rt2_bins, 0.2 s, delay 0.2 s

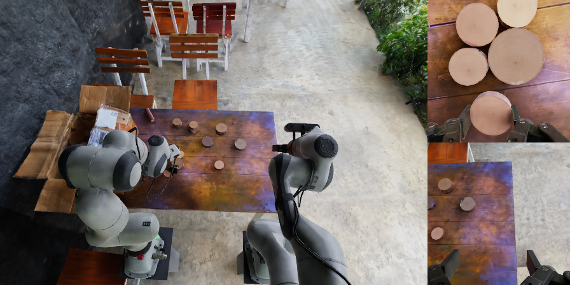R 350 -345 385, 46 -1 -89, 0 -100 1, 88. L 363 225 37, -1 -1 -100, -13 -99 1, 53. Camera -149 -35 1277, 50 1 -86, 4 -100 1

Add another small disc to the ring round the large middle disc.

0 128 128 128 128 128 128 0 131 128 124 128 128 128 219
